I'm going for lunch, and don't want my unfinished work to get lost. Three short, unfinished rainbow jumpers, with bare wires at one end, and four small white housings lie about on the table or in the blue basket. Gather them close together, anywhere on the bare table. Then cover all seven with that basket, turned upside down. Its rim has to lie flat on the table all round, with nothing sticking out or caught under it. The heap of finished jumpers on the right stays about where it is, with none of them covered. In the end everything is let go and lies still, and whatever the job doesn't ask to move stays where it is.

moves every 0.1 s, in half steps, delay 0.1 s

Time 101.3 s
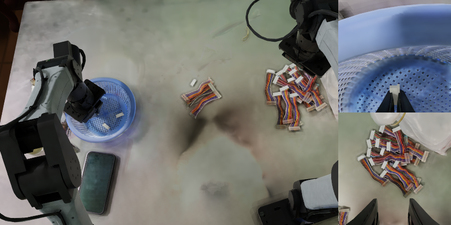C568 R558676339516597517572501430031 L426720330501600501557499582007

L500490500
L500462500
L499422508
L497384520
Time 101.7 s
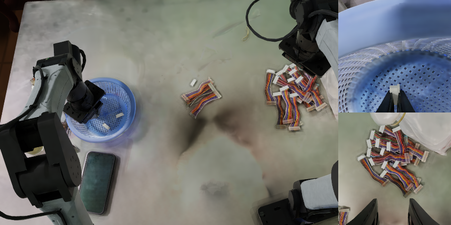C568 R558676339516597517572501430031 L427718327502600493557504582007

L493400531514500504500
L494434527516500504500
L497456518512500504500
L498458514512500502500
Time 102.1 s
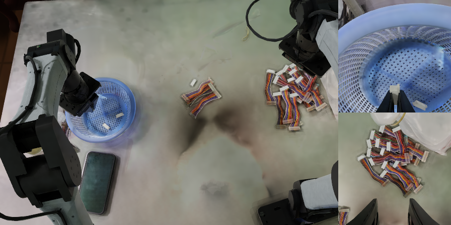C568 R558676339516597517572501430031 L426711329502600494557504582007

L498458516512500504500
L498458516512500504500
L498462514512500504500
L498468510510500502500
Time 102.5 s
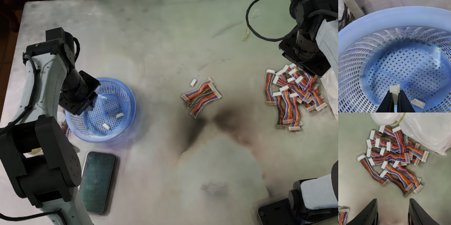C568 R558676339516597517572501430031 L426709331502600496557502582007

L499478506506500501500
L499490504
hold
hold
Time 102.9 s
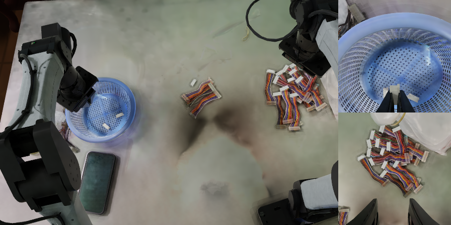C568 R558676339516597517572501430031 L426706332501600499557500582007

hold
L529496507500506500490
L559492513500510500493
L570490517500512500493
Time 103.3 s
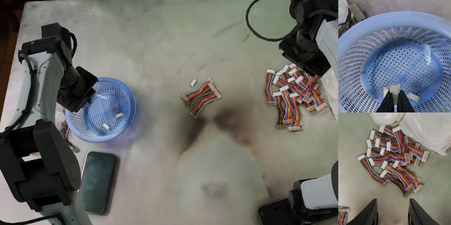C568 R558676339516597517572501430031 L428705332501600499559500581007

L584494521500512500493
L584500521500510500493
L586508521498510500493
L565516514496506499493
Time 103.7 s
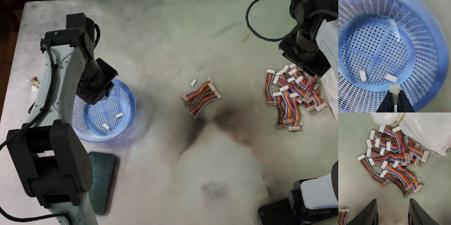C568 R558676339516597517572501430031 L442701336501600502566498575007

L565526514494506499493
L571534513490506500493
L587536516490508500493
L571536511492506501493
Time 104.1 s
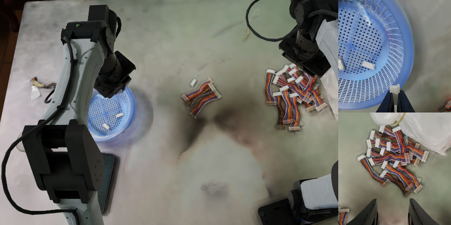C568 R558676339516597517572501430031 L453700339501600503570497571007

L567536512492506501493
L569538513492506501493
L582542517492508501493
L567542509490506500493
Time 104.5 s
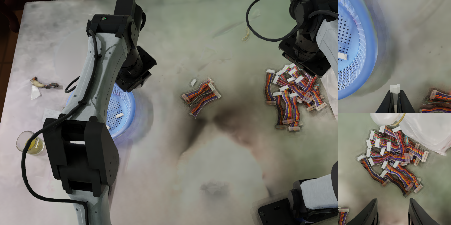C568 R558676339516597517572501430031 L465700342501600503574497567007

L567546510492508501493
L569548513491508503493
L571550513491510503493
L577556510491514503493
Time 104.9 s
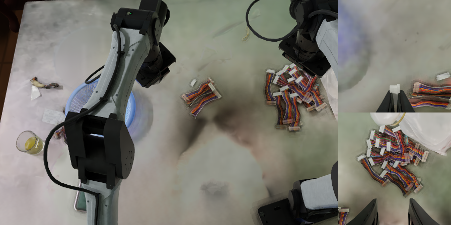C568 R558676338516597517572501430031 L476702346502600503578497562007

L571558509491514503493
L550552506491510503493
L540560504491512503493
L534564503491514503493
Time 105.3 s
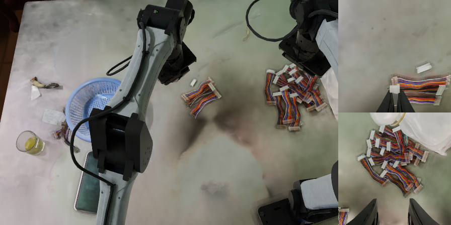C568 R558676338516597517572501430031 L485705348502600503582497557007

L527562498491512503493
L523566494491512503493
L520564491491510503493
L514568488489510504493
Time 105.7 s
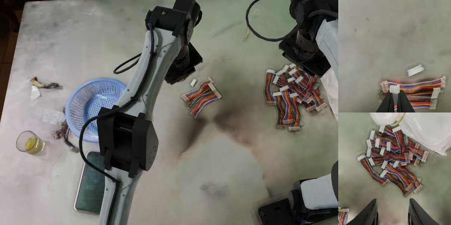C568 R558676338516597517572501430031 L488708350502600504585496553007

L509570481485508506493
L509572481485506506493
L507576483487504506493
L505572483487504504493
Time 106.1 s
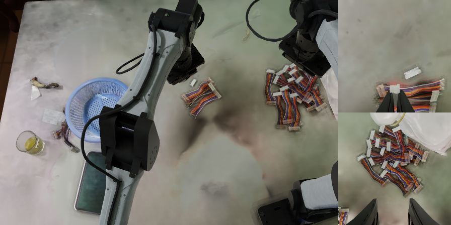C568 R558676338516597517572501430031 L489710350502600504586496551007

L503570478485504506493
L503564480487504504493
L505560483489504504493
L503558478487504504514
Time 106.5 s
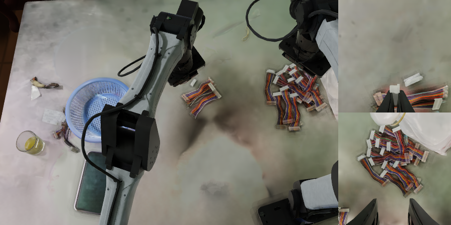C568 R558677338516597517572501430031 L489714350502600503586497551007

L503548480487502504514
L503544482489502504510
L505544483489502504500
L505544483489502504500
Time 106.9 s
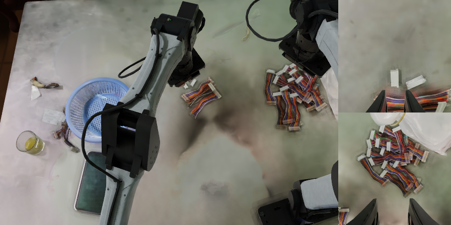C568 R558677338516597517572501430031 L489714350502600503586497551019

L503542482489502504500
L500536486491502503500
L499520494
L500506500
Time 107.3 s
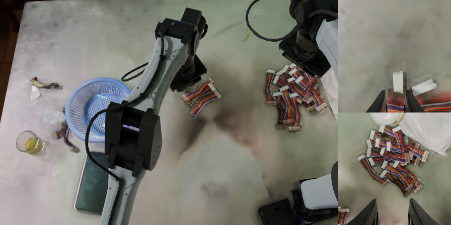C568 R558677338516597517572501430031 L490720347500600498586501550019

hold
hold
hold
hold
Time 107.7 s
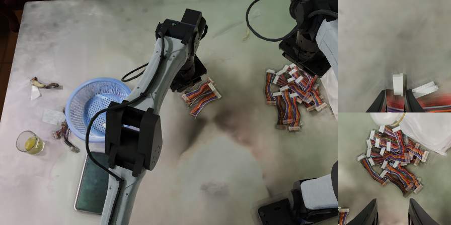C568 R558677338516597517572501430031 L490720347500600498587501550019

L498456500502500498500
L496414499507498497500
L474402496510494498500
L456402497515490494500
L438402484513488496500
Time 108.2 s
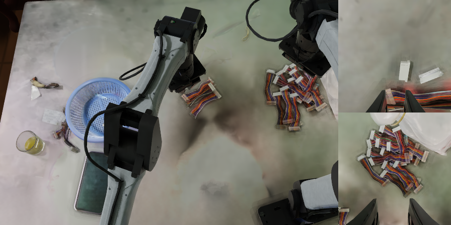C568 R558677338516597517572501430031 L488714343499600495586503550019

L420422483511486496500
L412446480509486497500
L411464472506488499500
L435468478506492499500
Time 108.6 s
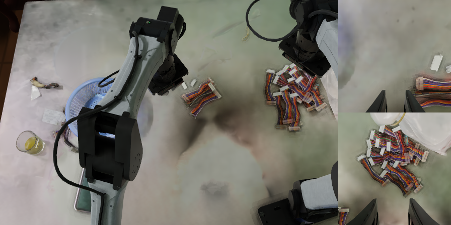C568 R558677338516597517572501430031 L475709339500600497583502556019

L435464478506492499500
L430462479509492497500
L415464473508490499500
L432464483510492500500
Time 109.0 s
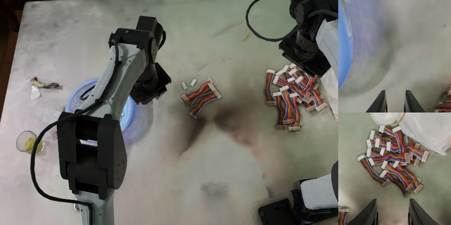C568 R558677338516597517572501430031 L465710334500600495580503560019

L434466482508492499505
L430468479508490499505
L429470477508490499500
L424468478510488500500
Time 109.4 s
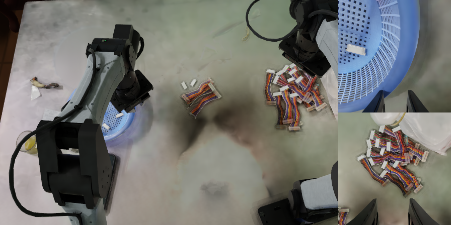C568 R558677338516597517572501430031 L454710329500600495577503564023

L428468479510488500500
L448470484508490499500
L452470486508488499500
L455472489508488499500
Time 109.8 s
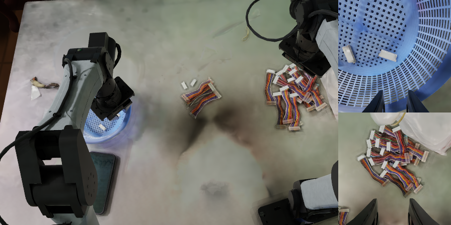C568 R558677338516597517572501430031 L446710325501600495573503568023

L461470492508490499500
L462470494510488502500
L466470495510488502500
L468470495510488502500
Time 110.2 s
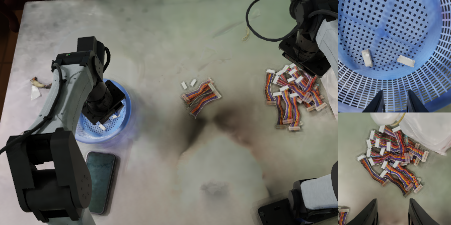C568 R558677338516597517572501430031 L441710323501600495570503571023

L468470497510486502500
L472472496508486501500
L472472496508484501500
L478472499508486501500
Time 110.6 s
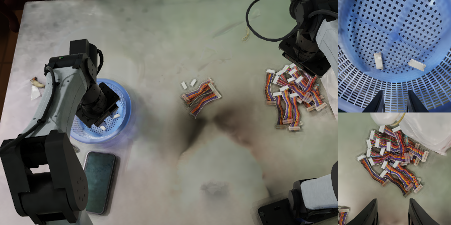C568 R558677338516597517572501430031 L438710321501600494568503574023

L476470498510486502500
L476470498510488502500
L478470499510488502500
L482472501510490502500
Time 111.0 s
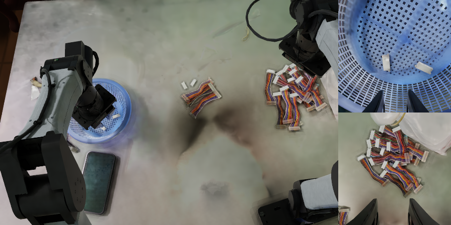C568 R558677338516597517572501430031 L436710320501600495565503576023

L485472504508492501500
L487472504508492501500
L487472504510492502500
L487472504508494501500
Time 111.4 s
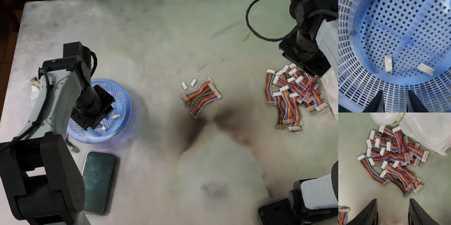C568 R558677338516597517572501430031 L435709320501600495564503576023

L489476504508494501500
L495484503
L498492502
L500496502
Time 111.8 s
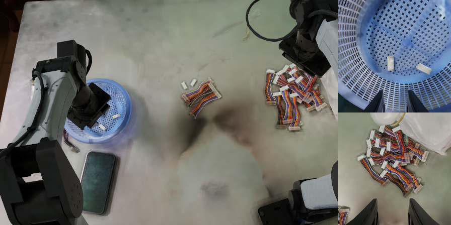C568 R558677338516597517572500430031 L434706321501600498562501578023

hold
hold
L494520501500498500500
L490542500500496500500
L487564494498492500496
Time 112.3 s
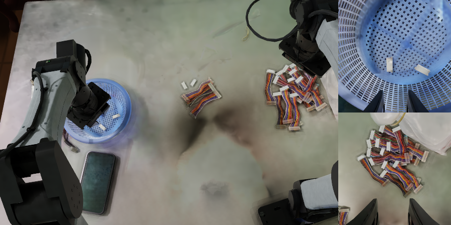C568 R558677338516597517572500430031 L433707322501600502562498579023

L486576484494492499500
L493574483490494498500
L499570484488498498500
L503566482488500498500
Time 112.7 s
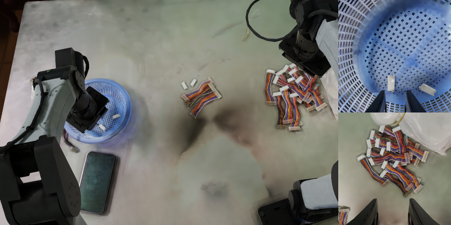C568 R558677338516597517572500430031 L431714322500600503559497581020

L503560480490500498500
L505552481490500498500
L505548481490500498500
L503542482488500498495
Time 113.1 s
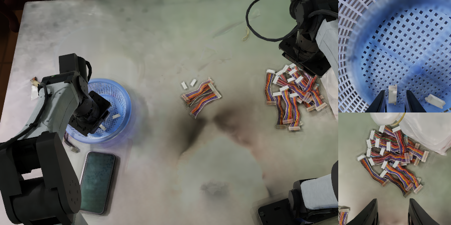C568 R558677338516597517572500430031 L431718321500600504558497581020

L505538483488500498495
L502534484490500498495
L502532484490500498495
L504532484490500498495
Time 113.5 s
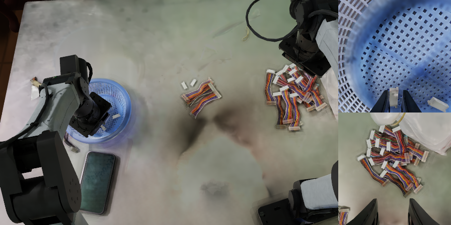C568 R558677338516597517572500430031 L431719321500600503558498581012

L504530486490500498495
L502526488492500499495
L504520490494502499495
L504520490494502497495
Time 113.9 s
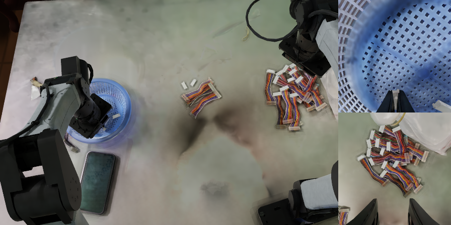C568 R558677338516597517572500430031 L431720320500600501558499581006

L504520490494500497495
L504518490494500499495
L503518492494500499508
L503516492494502497500
L503488492494502497500
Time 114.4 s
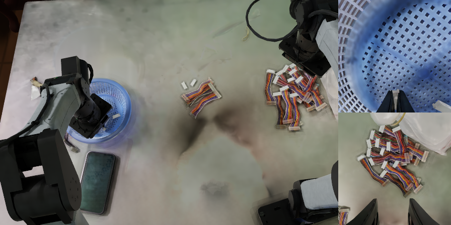C568 R558677338516597517572500430031 L431720320500600501558499581006

L503462494
L502422502
L496384526508500501500
L494398538516500502500
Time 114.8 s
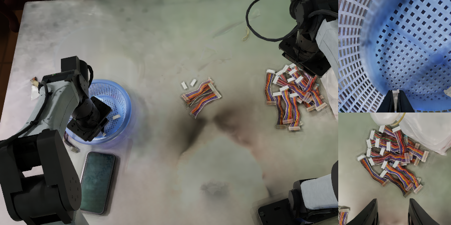C568 R558677338516597517572500430031 L432715316502600491558506581006

L494426536518500503500
L496450526516502502500
L497456522514502502500
L497458522514500502500
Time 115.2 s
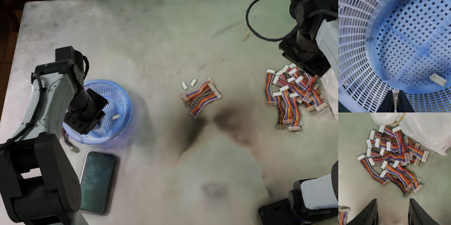C568 R558677338516597517572500430031 L432711318502600493558504581006

L497458522514500502500
L499462518512500502500
L500472512508500501500
L501488506
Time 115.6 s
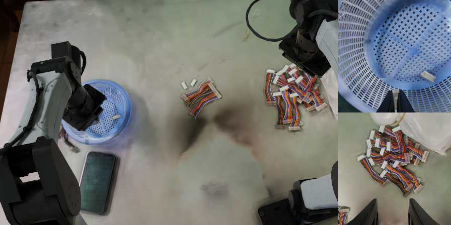C568 R558677338516597517572500430031 L431706321501600499558500581006

hold
hold
hold
L530496503500506500490
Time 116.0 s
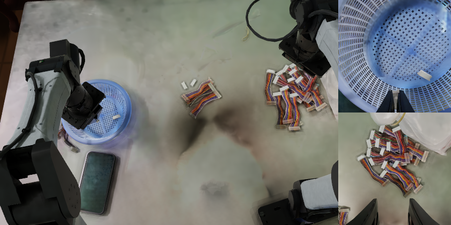C568 R558677338516597517572500430031 L431705321501600499558500581006

L560490507500512500493
L571486511500514500494
L582488517502516500494
L582494517502514498494
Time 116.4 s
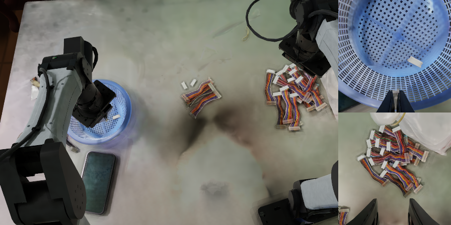C568 R558677338516597517572500430031 L441704322501600499564500577006

L587500514500512500494
L565504510500508500494
L567508510498508500494
L573514509496508499494
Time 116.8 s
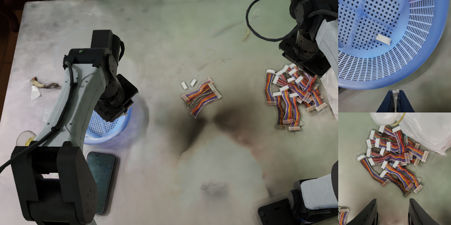C568 R558677338516597517572500430031 L452702324501600501569499572006

L587518512496512499494
L570526507492510499494
L566532504492508501494
L572532507492508501494
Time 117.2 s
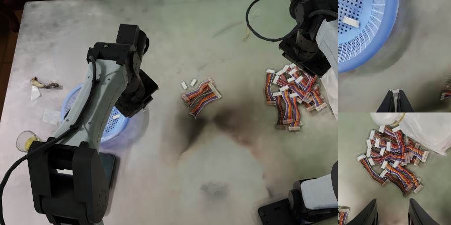C568 R558677338516597517572500430031 L464701327501600503573498568006

L588532510492512501494
L568532505492510501494
L566534504494508501494
L572534507494510501494
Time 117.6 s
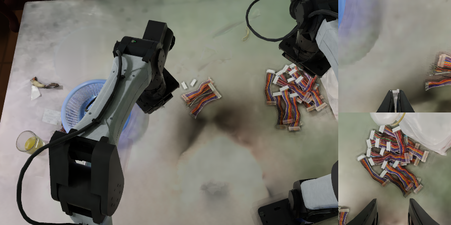C568 R558677338516597517572500430031 L476702329501600502578498563006

L588538508492512501494
L568538503491510503494
L566538502491510503494
L572536505494512501494
